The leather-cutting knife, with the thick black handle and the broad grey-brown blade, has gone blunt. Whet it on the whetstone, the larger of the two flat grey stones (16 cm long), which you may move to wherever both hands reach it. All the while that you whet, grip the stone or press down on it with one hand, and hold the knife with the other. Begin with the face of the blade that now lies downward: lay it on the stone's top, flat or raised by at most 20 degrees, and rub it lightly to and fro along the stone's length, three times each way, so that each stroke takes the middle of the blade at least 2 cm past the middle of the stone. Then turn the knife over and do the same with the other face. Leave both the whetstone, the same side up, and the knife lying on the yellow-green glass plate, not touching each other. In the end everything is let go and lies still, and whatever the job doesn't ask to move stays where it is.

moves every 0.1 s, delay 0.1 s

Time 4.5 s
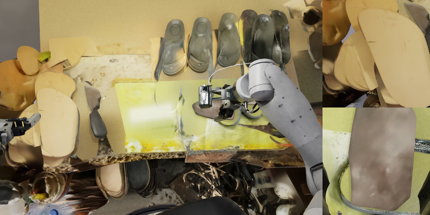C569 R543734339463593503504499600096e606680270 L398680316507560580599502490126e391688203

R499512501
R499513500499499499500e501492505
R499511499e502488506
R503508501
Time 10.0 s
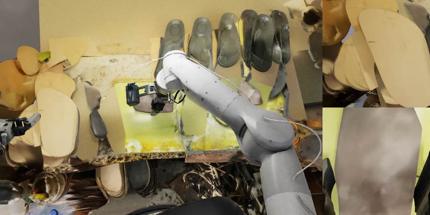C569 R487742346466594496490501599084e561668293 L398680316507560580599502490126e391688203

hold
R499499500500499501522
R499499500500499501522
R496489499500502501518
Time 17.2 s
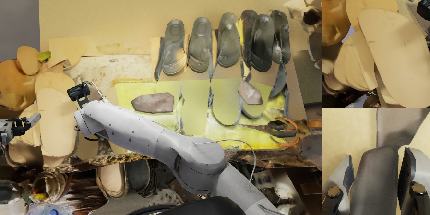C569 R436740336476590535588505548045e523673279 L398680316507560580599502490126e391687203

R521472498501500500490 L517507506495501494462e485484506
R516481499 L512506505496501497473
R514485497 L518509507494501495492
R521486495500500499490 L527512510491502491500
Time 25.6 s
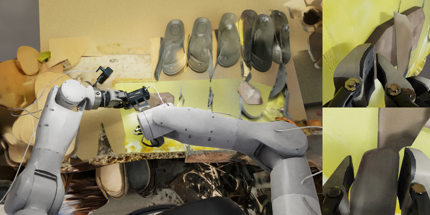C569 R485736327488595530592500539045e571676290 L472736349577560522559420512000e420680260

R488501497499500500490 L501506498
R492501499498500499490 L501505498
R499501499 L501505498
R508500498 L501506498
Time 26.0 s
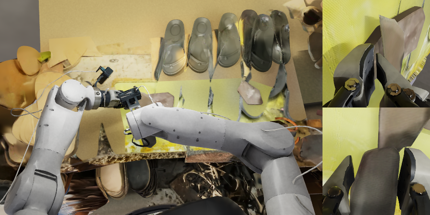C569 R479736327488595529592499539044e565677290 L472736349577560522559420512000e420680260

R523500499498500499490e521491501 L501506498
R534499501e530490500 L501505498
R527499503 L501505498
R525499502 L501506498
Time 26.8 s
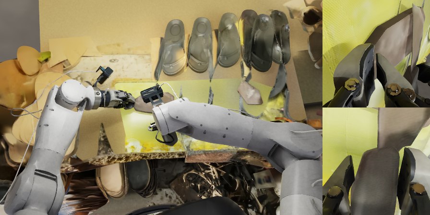C569 R498736328489596526592499539044e581674289 L472736349577560522559420512000e420680260

R500499500499500499490e500489504 L501506498
R493500501 L501505498
R477500499 L501505498
R468501498499500500490 L501506498
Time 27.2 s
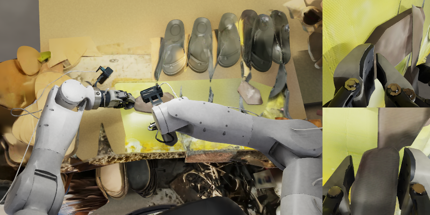C569 R496736327490596525592499539044e579671290 L472736349577560522559420512000e420680260

R475500497 L501506498
R476501498 L501505498
R469502497499500499490e469494506 L501505498
R475501496e475493506 L501506498
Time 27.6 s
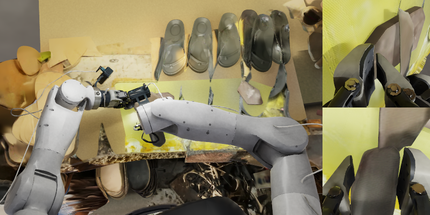C569 R485736327490597524592500538044e570672292 L472736349577560522559420512000e420680260

R487500499 L501506498
R491500501499500499490 L501505498
R499500501 L501505498
R508499500 L501506498
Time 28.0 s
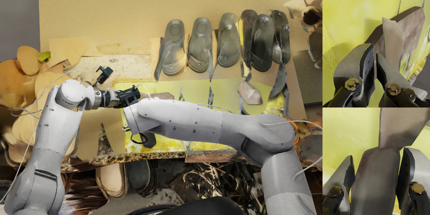C569 R479737326491597523592499539043e564670293 L472736349577560522559420512000e420680260

R524499501499500499490 L501506498
R533498502 L501505498
R525499502 L501505498
R523498501e521490499 L501506498
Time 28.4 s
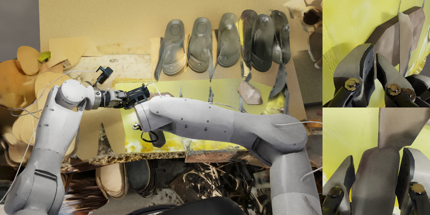C569 R489737327492597521592499539043e571669292 L472736349577560522559420512000e420680260

R530497501499499500490e527488498 L501506498
R527498504 L501505498
R514499502 L501505498
R508499499499500500490 L501506498
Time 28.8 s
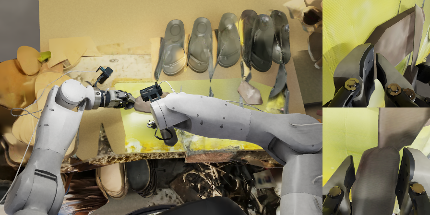C569 R498736327492598520592499539043e579666292 L472736349577560522559420512000e420680260

R500499500 L501506498
R492499500499500499490 L501505498
R477500499e477494508 L501505498
R467501498e468494508 L501506498
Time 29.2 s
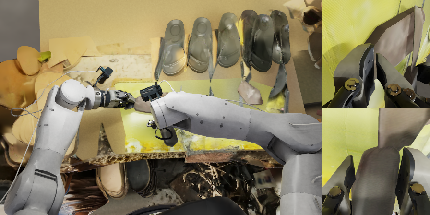C569 R496736327492598519592500539043e577666292 L472736349577560522559420512000e420680260

R476500498499499499490 L501506498
R477501499 L501505498
R470501499 L501505498
R475501497 L501506498
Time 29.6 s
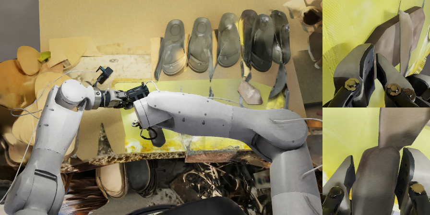C569 R485736326493598518592499539042e567665294 L472736349577560522559420512000e420680260

R486501498 L501506498
R491501500499501499490 L501505498
R499501499 L501505498
R509500499498499499490 L501506498
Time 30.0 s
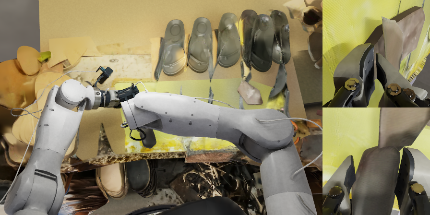C569 R480737326494598517592499539042e561664294 L472736349577560522559420512000e420680260

R523499500e520491501 L501506498
R531499502e526490501 L501505498
R527500503 L501505498
R520499502 L501506498
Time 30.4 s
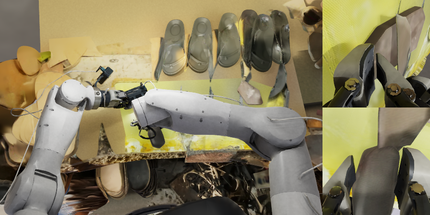C569 R488736326494599515592500539042e567662294 L472736349577560522559420512000e420680260

R517499501499500500490 L501506498
R516499502 L501505498
R513499501 L501505498
R510499500 L501506498
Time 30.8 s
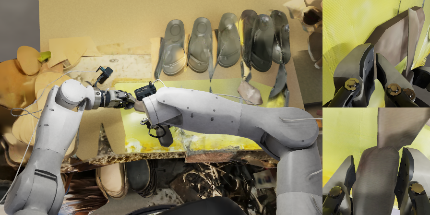C569 R494736327494599514592500539042e573662294 L472736349577560522559420512000e420680260

R508499500e506492500 L501506498
R507499501e505491501 L501505498
R508499501500500498490 L501505498
R507499501499500499490 L501506498
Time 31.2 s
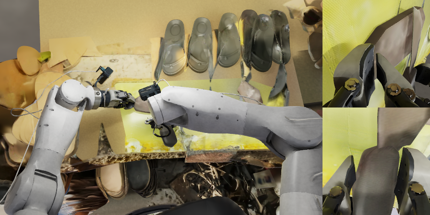C569 R497736327494599514592500539041e576660294 L472736349577560522559420512000e420680260

R507499501498500499490 L501506498
R506499501 L501505498
R504500501 L501505498
R502500500 L501506498
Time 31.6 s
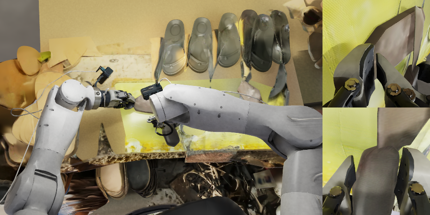C569 R499736327495599512592500539041e577659294 L472736349577560522559420512000e420680260

L501506498
L501505498
L501505498
L501506498
L501506498
L501505498
R499488502499500504490 L501505498
R497477504498501508490 L501506498
R493469510498502514490 L498497495501498499500
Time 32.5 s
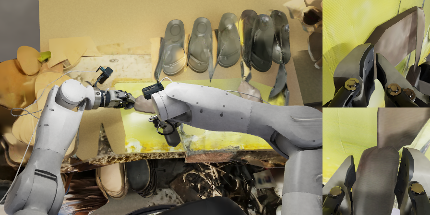C569 R500734327493599510592503539041e579659293 L472736349577560522559420512000e419681259

R490468512498502518490 L495488493501496497500
R491478513497502520490 L492476489503494494500
R491486511497502520490 L492469490504492493500
R493492511496503519490 L495473487504492493540
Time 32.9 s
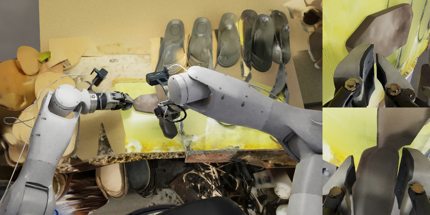C569 R496723331468595506589527536041e587661290 L470730346578555529554417514000e413685252

R492492512496503519490 L499477487505492493540
R493492513497503519490 L502483487505492492540
R493492512497503519490 L502487487504492492540
R493492511496503519490 L503489487504491492540
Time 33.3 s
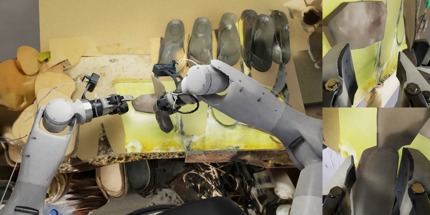C569 R493719335444583502579553531041e592667286 L470721341579545542543411514047e408692239

R493492512496503519490 L503488487504491492533
R494492513496504519490 L503489487504492492518
R494492513496504520490 L502489488504491493507
R494492512496503519490 L503489488504491492500
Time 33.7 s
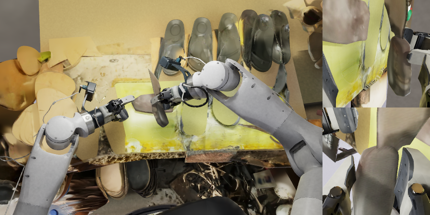C569 R490715339423564499562574524041e594673283 L471717337577533555532406513087e408697227

R494493512496503519490 L505488487504492492500
R492492512496503519490e490521494 L506488488504492492500
R493493512496503519490e488522494 L507488488504491492500
R492491512496503520490 L509489488504491492500e519512472
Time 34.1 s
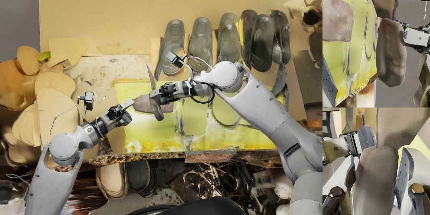C569 R488711344409541498541590517041e592680281 L473713332572522566520403510087e411701216

R494492512496503519490 L511490488504492492500e522511473
R494494511496503517490 L511490490504492492500
R495495510497503515490 L510492491503493493500
R496495508497502512490 L509494492503495495500
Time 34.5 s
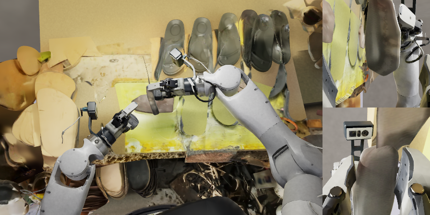C569 R486708348401517500517598510041e586686280 L477709329565510575509401505087e419705207

R498497505498501507490 L506497495501497497500
R498497504499501506490 L505498496501498497500
R497496504499501506490 L505497497501497497500
R497497504499501506490 L506497496501497498500
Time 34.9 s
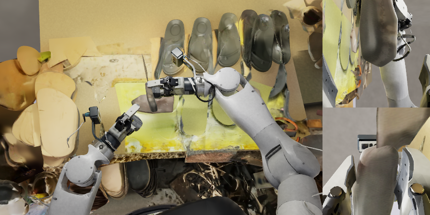C569 R485707350400506501506600507041e582688280 L480708327561505579504400503087e423706203

R497496505499502507490 L506496496501497498500
R497497505499502507490 L505496496502497497500
R497497504499501507490 L506497495502498497500
R499498503499500504490 L504499497
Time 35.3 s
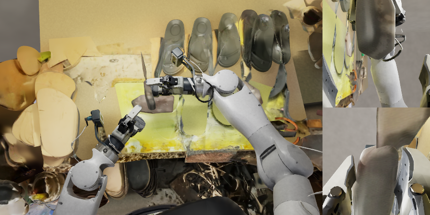C569 R484706351400497502497600505041e579690280 L481707326558501581501400501087e425707200

L502499499
R500498501
R499497501
R499497501
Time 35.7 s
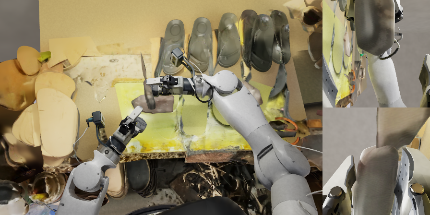C569 R484706351400495502495600504041e577690280 L482707325558501582500400500087e426707200

hold
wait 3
L505501507
L511501515
L514500518
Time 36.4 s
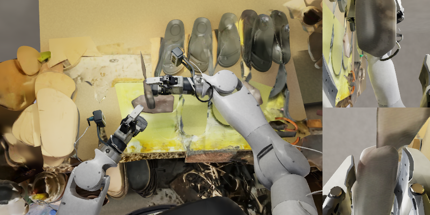C569 R484705352400495502495600505041e577690280 L483706326558500582500400500087e427707200

L513500516
L510501513499500499500
L507501509
L506501507
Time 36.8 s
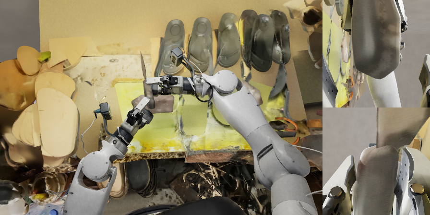C569 R484705352400495502495600505041e577690280 L488706333557500582500400501087e430708208

L505501507
L505501506
L504500505
L505500505
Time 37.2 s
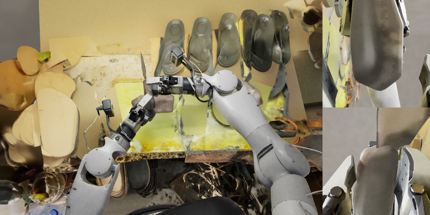C569 R484705352400495502495600505041e577690280 L489707335557500582499400501087e432708210

L503501504
L503501503
L503501504
L503500503500500500460
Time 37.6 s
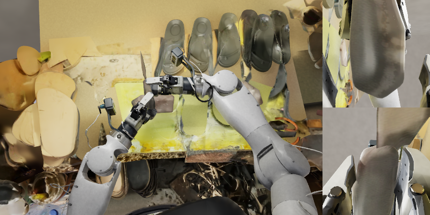C569 R484705352400495502495600505041e577690280 L490707337557501582499400501087e432708212

L501500501500500500460
L501501500500500500460
L501501500500500500460
L501501500500500501460
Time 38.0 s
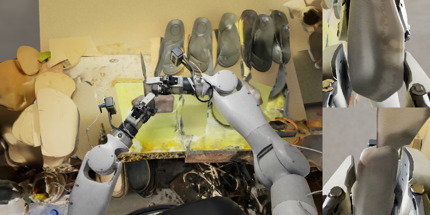C569 R484705352400495503495600505041e577690280 L491706337557500582499400501052e433708212

L501501500500500501460
L501501500500500500460
hold
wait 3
R500500499500500500534
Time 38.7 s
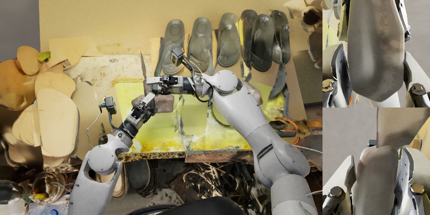C569 R484705352400495503495600505041e577690280 L491706337557500582499400501052e433708212

R500500499500500500534
R500501500500500500529
R501503501500501500510 L499498500
R501502500 L499498500
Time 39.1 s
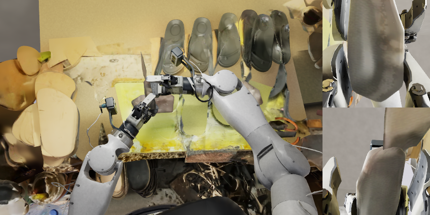C569 R483705352400494502494600505073e577690280 L491707337557501582500400501052e433708212

L499498500
L499498501
hold
R511501500 L498501498500501504490
R521501499 L498503495499502508490
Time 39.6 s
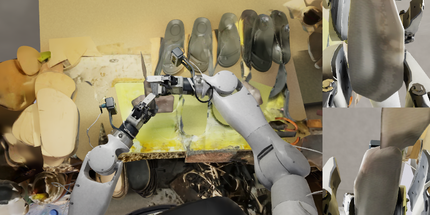C569 R484705351400494503494600505073e578690279 L491707337557501582500400501052e432708212

R532502499 L497506492499504513490
R535502498500500499500 L498506490499505514490
R529502499 L498505492500504512490
R523505501500502494500 L498505490500504513490
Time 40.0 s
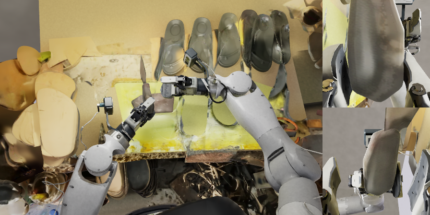C569 R496706351400495503496600505073e585690277 L489709334560513579517401503052e426707212

R522509501500503489500 L497508488499505517490
R517511502500504486460 L497508487499506518490
R508511502500504486460 L497507487499506518490
R503509501500503486460 L497508487499506518490
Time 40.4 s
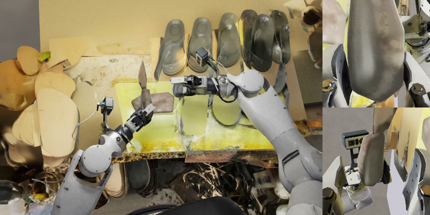C569 R504710353401511509512599505052e593687275 L488713330561529574540408503052e419705214

R503509501500504486460 L497507487499506518490
R504509502500504485470 L497508487499506519490
R504509501500503485487 L497508488499506519490
R504508503501503486500e505497499 L497508488499506518490
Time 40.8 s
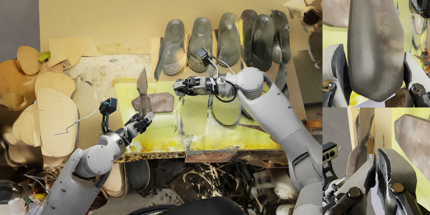C569 R506715354407532515533594503000e598684274 L486716324556547568563422502052e411701217

R503509502501504486500e503498499 L496508487499506518490
R503508503500504487500 L496509487499506518490
R504509502500504486500 L496510488499506518490e491490515
R504508503500504486500 L496513488499506519490e493491515
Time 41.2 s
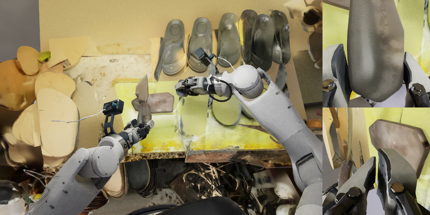C569 R508720356417551521552585501000e600682274 L485720319547562562581441498052e405696224

R503509502500503486500 L496514487499506518490
R498516502500503487500 L496516487499506518490
R492521501500503488500 L496517488499506518490
R491515498500501493500 L498511492499504511490
